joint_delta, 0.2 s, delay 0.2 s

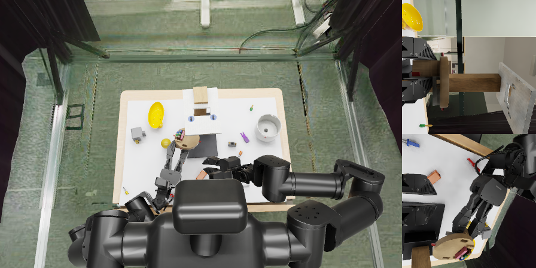R joints -41 -61 82 -146 -7 50 19, 288 -23 152, 27 55 -79, 91 14 40, 17. L joints 1 35 -57 -82 11 -43 40, 390 85 146, 96 -26 8, -27 -96 0, 28. Camera 3 16 1334, 34 -1 -94, -2 -100 1

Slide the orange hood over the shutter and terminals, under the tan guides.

R644477428509361458307501 L501504501500501500499486
